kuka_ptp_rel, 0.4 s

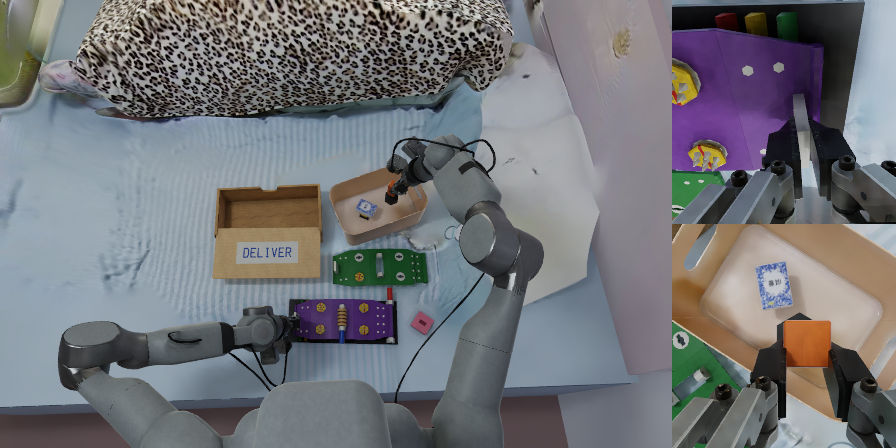R joints 45 72 -128 51 104 -23 -43, 693 -205 213, 21 25 -94, 77 -64 0, 24. L joints -2 -40 81 -114 58 -2 44, 360 99 34, 32 -25 -91, 5 97 -25, 7. Camera 55 -22 1418, 40 -1 -91, -3 -100 -1

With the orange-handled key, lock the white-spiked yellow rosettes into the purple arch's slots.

R: PTP_REL {A1 -8.79, A2 1.53, A3 -0.02, A4 -11.81, A5 -0.34, A6 2.22, A7 -4.55}
R: GRIP(0.0)
L: GRIP(0.0)
